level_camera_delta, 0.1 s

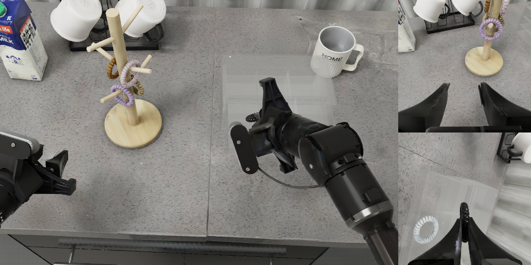R 111 612 381, -25 70 66, -26 -71 65, 8. L -255 626 317, 20 54 82, 97 2 -26, 34. Camera 793, 0 87 50, 100 0 0

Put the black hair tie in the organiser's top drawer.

R496521506496500498495 L500500500500500500501
